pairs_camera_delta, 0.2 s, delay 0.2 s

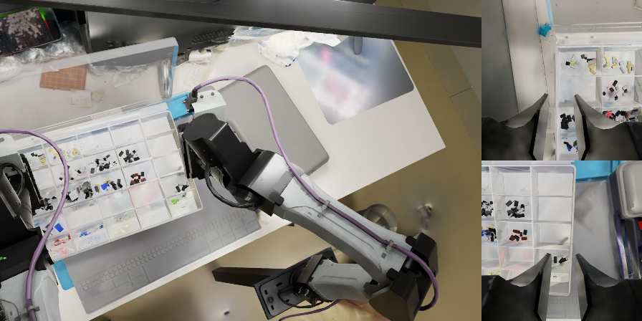R -96 -16 823, -50 -37 79, 86 -29 41, 27. L -405 36 756, -44 -55 71, 90 -26 35, 28. Camera 936, 28 -22 -93

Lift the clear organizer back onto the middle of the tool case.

R: position x=-2 y=+5 z=+35 rotation rx=-1.5 ry=+4.6 rz=+1.4 grip=+1 | L: rotation rx=+0.1 ry=+0.0 rz=+0.1 grip=+1
